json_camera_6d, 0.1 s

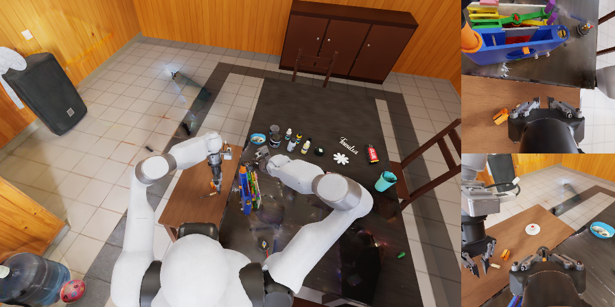R 73 54 1213, -44 -1 90, 80 -45 39, 8. L -59 204 1203, 10 88 46, -11 47 -88, 17. Camera 1162, 2 -63 -77
{"right": {"position": [0.073, 0.054, 1.213], "rotation": [-0.402, -0.893, -0.204, 0.802, -0.450, 0.392], "gripper": 0.008}, "left": {"position": [-0.059, 0.204, 1.203], "rotation": [0.989, -0.032, -0.146, -0.115, 0.470, -0.875], "gripper": 0.017}}

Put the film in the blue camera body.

{"right": {"position": [0.073, 0.061, 1.220], "rotation": [-0.403, -0.893, -0.202, 0.802, -0.451, 0.392], "gripper": 0.000}, "left": {"position": [-0.059, 0.204, 1.203], "rotation": [0.989, -0.032, -0.146, -0.114, 0.470, -0.875], "gripper": 0.018}}
